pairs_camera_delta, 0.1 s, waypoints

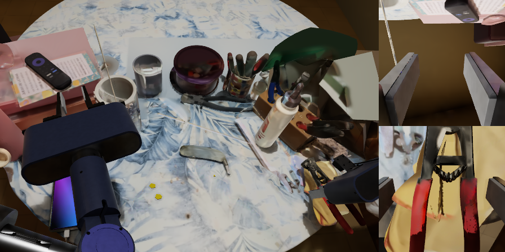R 328 145 606, -16 36 92, 89 -34 29, 73. L -215 -55 474, -42 -60 68, -91 31 -28, 35. Camera 618, 8 -52 -85

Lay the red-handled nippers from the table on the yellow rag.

R: position x=+4 y=-23 z=-54 rotation rx=-0.3 ry=+0.2 rz=+0.3 grip=-1 | L: position x=-3 y=-2 z=+1 rotation rx=+0.4 ry=+0.2 rz=-0.4 grip=-1
